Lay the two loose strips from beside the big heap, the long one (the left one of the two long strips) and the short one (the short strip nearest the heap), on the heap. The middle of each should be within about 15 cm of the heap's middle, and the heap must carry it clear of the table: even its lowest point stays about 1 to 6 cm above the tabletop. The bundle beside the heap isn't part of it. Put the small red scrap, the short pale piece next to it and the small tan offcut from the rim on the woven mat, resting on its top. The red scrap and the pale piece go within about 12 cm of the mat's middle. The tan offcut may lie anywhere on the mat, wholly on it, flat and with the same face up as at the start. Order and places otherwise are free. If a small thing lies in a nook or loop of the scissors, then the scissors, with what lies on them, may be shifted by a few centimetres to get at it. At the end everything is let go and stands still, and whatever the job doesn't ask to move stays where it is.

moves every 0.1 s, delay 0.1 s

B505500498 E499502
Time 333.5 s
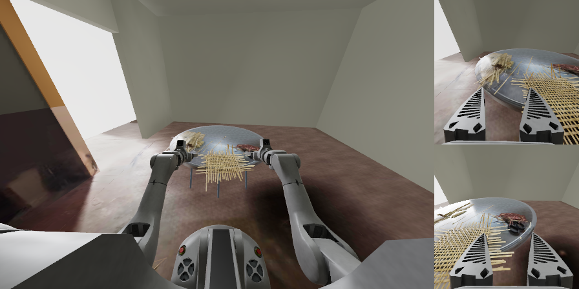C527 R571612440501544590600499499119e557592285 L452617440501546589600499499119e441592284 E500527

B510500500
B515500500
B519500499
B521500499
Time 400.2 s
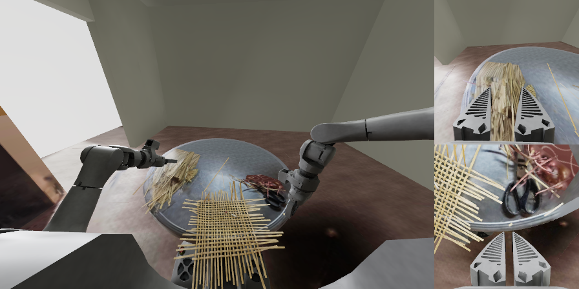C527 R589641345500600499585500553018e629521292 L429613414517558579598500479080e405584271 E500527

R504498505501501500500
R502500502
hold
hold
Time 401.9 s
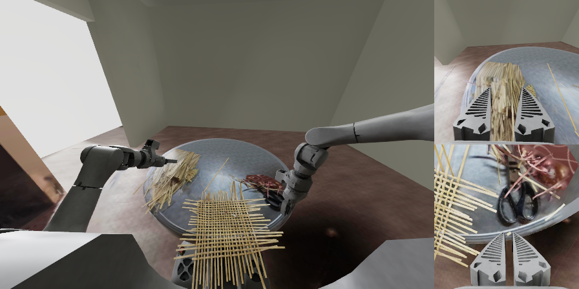C527 R588647350500600500590500544018e626521296 L429613414517558579598500479080e405584271 E500527

R499502502
R498503500
R498503500
R499502500
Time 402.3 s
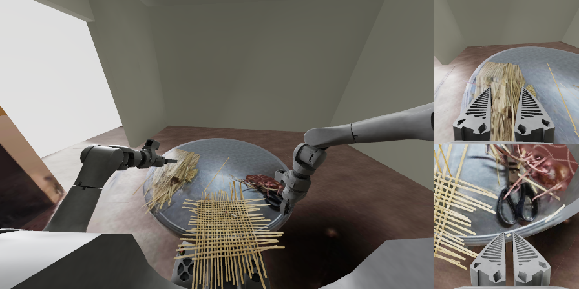C527 R588648351500600500590500544018e626521297 L429613414517558579598500479080e405584271 E500527

hold
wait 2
R499502500
hold
hold
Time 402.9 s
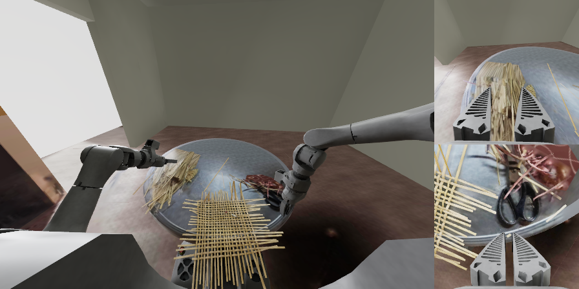C527 R587648350500600500590500544018e626521297 L429613414517558579598500479080e405584271 E500527

R500500500 B500500500
hold
hold
hold
hold
R500501500
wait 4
R500500500500500500495
R500500500500500500495
R500500500500500500495
R500500500500500500495
R500500500500500500495
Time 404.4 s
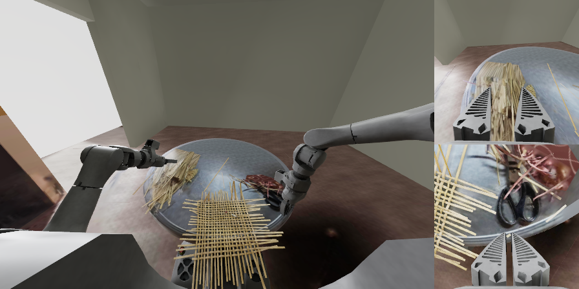C527 R587648350500600500590500544012e626521297 L429613414517558579598500479080e405584271 E500527

R500500500500500500495
R500500500500500500495
R500500500500500500495
R500500500500500500509
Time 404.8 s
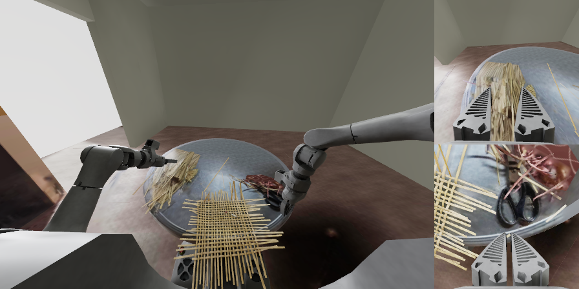C527 R588648350500600500590500544011e626521297 L429613414517558579598500479080e405584271 E500527

hold
hold
hold
R500489500
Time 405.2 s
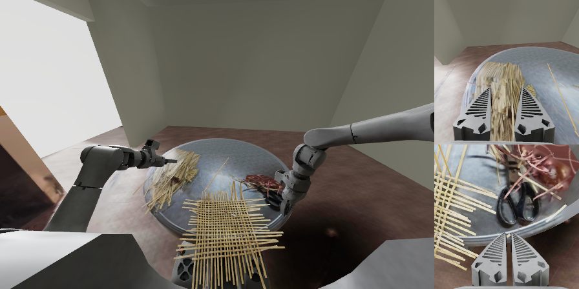C527 R588648350500600500590500544012e626520297 L429613414517558579598500479080e405584271 E500527

R500477500
R486470498500498500500
R473470495501497500500
R465481493501497500500
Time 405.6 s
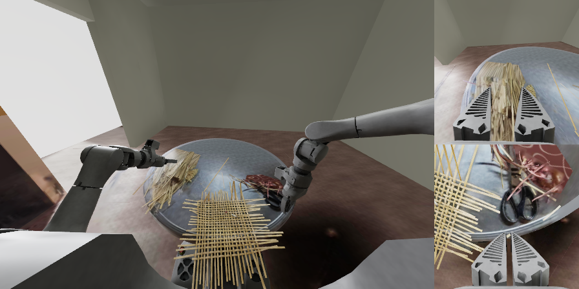C527 R583639349500600500589500546012e625517298 L429613414517558579598500479080e405584271 E500527

R463492493500497500500
R462498493
R475500495
R475501494500498500500
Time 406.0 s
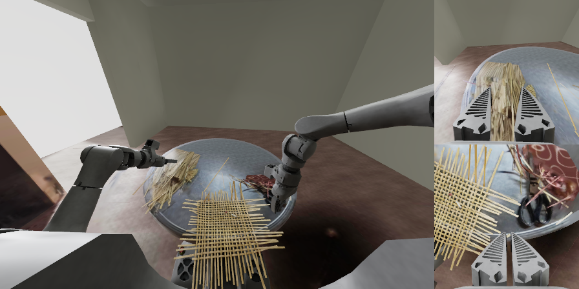C527 R570637346500600500588500548012e621514302 L429613414517558579598500479080e405584271 E500527

R468500492
R462500490500497501500e487502515
R475501493e492503510
R476503490
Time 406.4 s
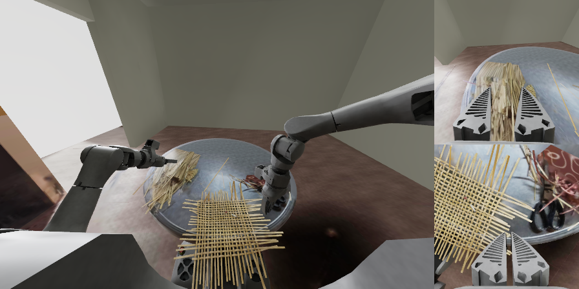C527 R559637344500600500586500551012e617513307 L429613414517558579598500479080e405584271 E500527

R469501490500499500500
R462501489
R474501492500498500500
R475501492
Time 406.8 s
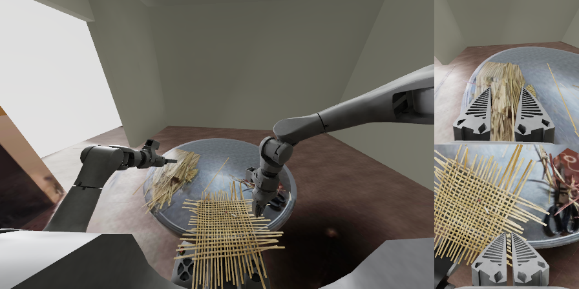C527 R547637340500600501585500552012e612513312 L429613414517558579598500479080e405584271 E500527

R469501491499498500500
R464501489
R476501493
R481507495500498499500e480494512
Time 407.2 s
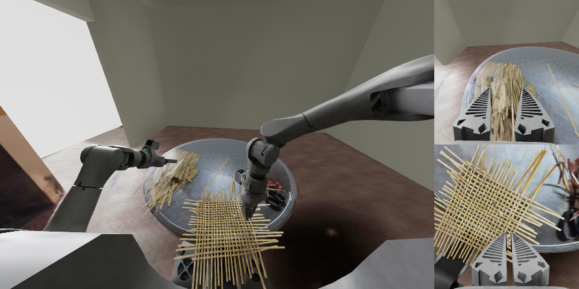C527 R536637337500600500584500554012e604513318 L429613414517558579598500479080e405584271 E500527

R481510495e478495512
R482510495
R485509496500499500500
R491506497
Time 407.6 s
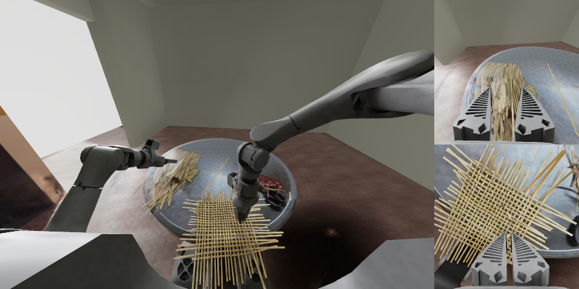C527 R529640335500600500583500556012e598512321 L429613414517558579598500479080e405584271 E500527

R496507499
R498508501e494497503
R499508501e494496503
R500506503
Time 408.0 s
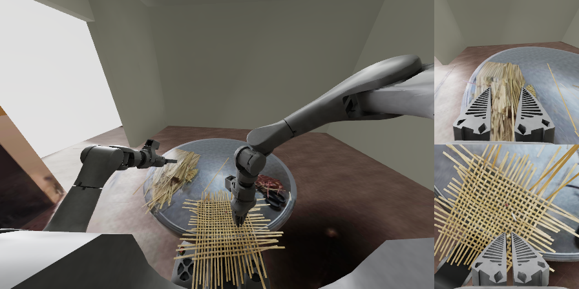C527 R528643334500600499583500556012e596513323 L429613414517558579598500479080e405584271 E500527

R500506503
R500507502
R501508501500500500500
R501506500
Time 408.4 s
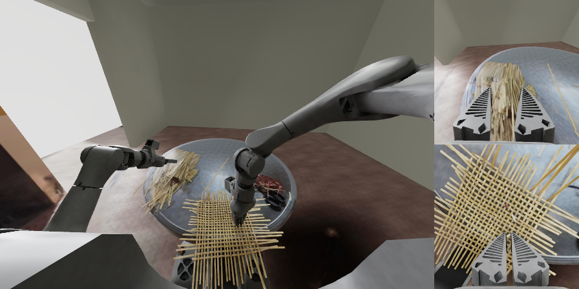C527 R528645335500600500582500557012e595514323 L429613414517558579598500479080e405584271 E500527

R501503500500500500514
R501502500500500500507
R501502500
hold
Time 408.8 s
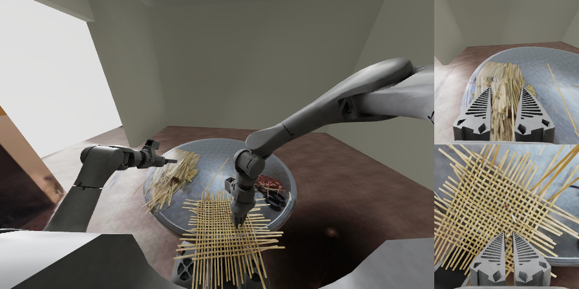C527 R528646335500600500582500557020e595514323 L429613414517558579598500479080e405584271 E500527

hold
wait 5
R500490500
R500480500
R505466502500500500540
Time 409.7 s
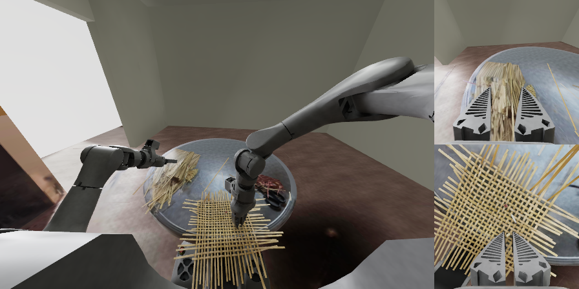C527 R528645335500600500583500556019e595513323 L429613414517558579598500479080e405584271 E500527

R509457504500499500540
R517452508501499500540
R522451509501500500540
R515469506500500500536
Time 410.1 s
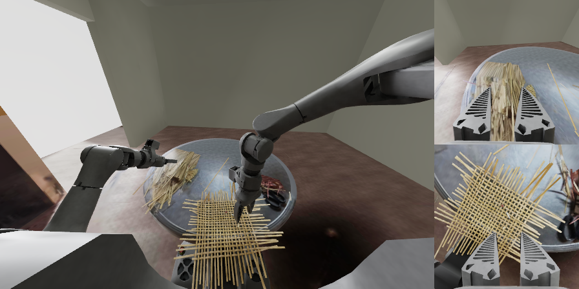C527 R534627337500600500582500557080e600503318 L429613414517558579598500479080e405584271 E500527

R506488502500500500519
R501498499500500500506
hold
hold
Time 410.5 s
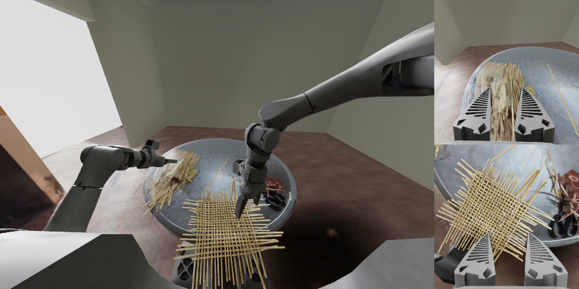C527 R536624338500600500582500557098e603500316 L429613414517558579598500479080e405584271 E500527

hold
hold
hold
hold
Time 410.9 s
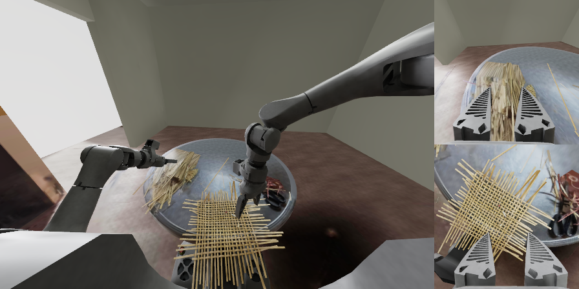C527 R536624338500600500582500557098e603500316 L429613414517558579598500479080e405584271 E500527

hold
hold
hold
hold
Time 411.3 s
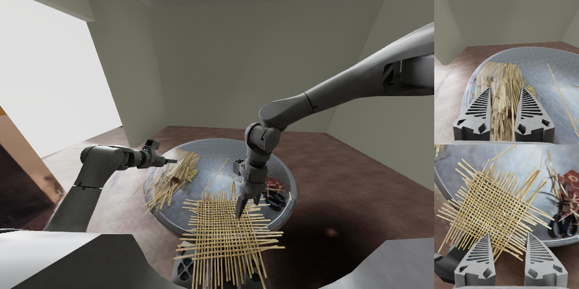C527 R536624337500600500582500557098e603500316 L429613414517558579598500479080e405584271 E500527

hold
hold
hold
hold
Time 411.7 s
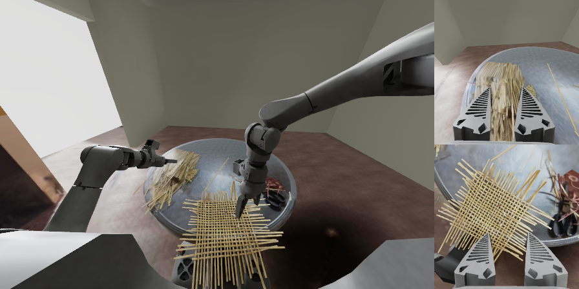C527 R536624337500600500582500557098e603500316 L429613414517558579598500479080e405584271 E500527

done
